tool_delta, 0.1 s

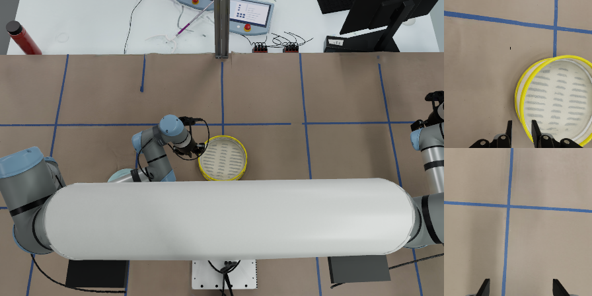R 847 1426 622, 4 100 -1, 100 -4 4, 88. L -116 1508 554, 21 98 0, 98 -21 1, 30. Camera 1636, 0 93 36, 100 0 0

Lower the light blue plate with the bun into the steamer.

L484475428468500500499
